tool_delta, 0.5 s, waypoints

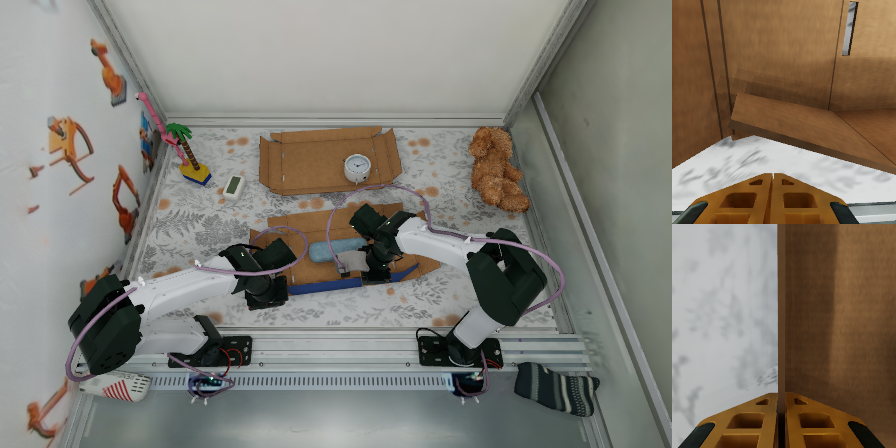R 79 897 355, -26 96 -11, -13 7 99, 2. L -148 907 296, 16 99 2, 98 -16 14, 0. Camera 946, 0 87 50, 100 0 0

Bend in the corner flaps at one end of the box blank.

R495492501504498502498 L548513496501500502500
